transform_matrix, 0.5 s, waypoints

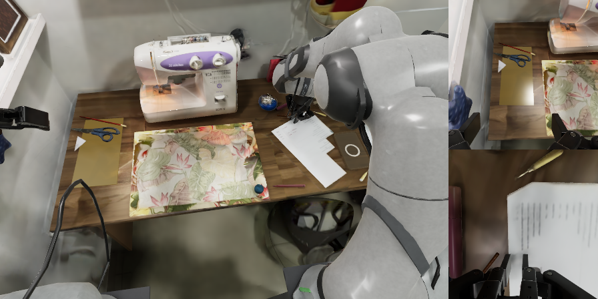R 612 -386 21, -1 -1 -100, -90 -45 1, 18. L 352 354 392, 48 -2 -88, -2 -100 1, 88. Camera -18 6 817, 54 -9 -84, -13 -99 3
right matrix: 0.446 -0.895 -0.007 0.612 -0.895 -0.446 -0.011 -0.386 0.006 0.011 -1.000 0.021; gripper: 0.018
left matrix: 0.878 -0.017 0.478 0.352 -0.009 -1.000 -0.019 0.354 0.479 0.012 -0.878 0.392; gripper: 0.088

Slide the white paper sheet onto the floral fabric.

right matrix: 0.445 -0.895 0.000 0.614 -0.895 -0.445 -0.001 -0.385 0.001 0.000 -1.000 0.019
